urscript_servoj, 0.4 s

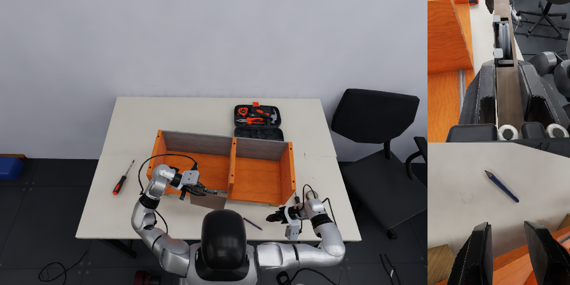R joints -11 -92 8 -8 -83 -70 -31, 169 -211 80, 4 60 -80, -22 78 58, 31. L joints -61 57 -9 -11 -34 46 -92, 229 59 227, -21 -85 -48, -97 22 2, 15. Camera -114 48 1094, 54 -3 -84, -2 -100 2
servoj([-0.1994, -1.6140, 0.1426, -0.1457, -1.4508, -1.2263, -0.5438]) # right
rq_move(161) # right
servoj([-1.0596, 0.9878, -0.1649, -0.1841, -0.5966, 0.8063, -1.6129]) # left
rq_move(209) # left

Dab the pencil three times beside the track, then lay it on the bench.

servoj([-0.9597, -1.4162, 0.7537, -0.2978, -0.8822, -1.4555, 0.5032]) # right
rq_move(164) # right
servoj([-1.3317, 0.9501, -0.4395, 0.3297, -0.5966, 0.5411, -1.6088]) # left
rq_move(255) # left
